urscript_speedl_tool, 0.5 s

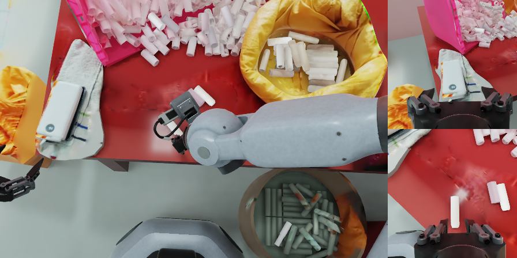R -26 849 215, -21 94 27, 78 -1 62, 33. L -373 761 149, 25 57 78, 95 3 -32, 90. Camera 907, 0 97 26, 100 0 0

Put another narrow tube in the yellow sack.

speedl(in_tool([0.001, 0.000, 0.081, 0.00, -0.01, 0.00]), a=5) # right
rq_move(255) # right
speedl(in_tool([0.000, 0.000, 0.000, 0.00, 0.00, 0.00]), a=5) # left
rq_move(0) # left
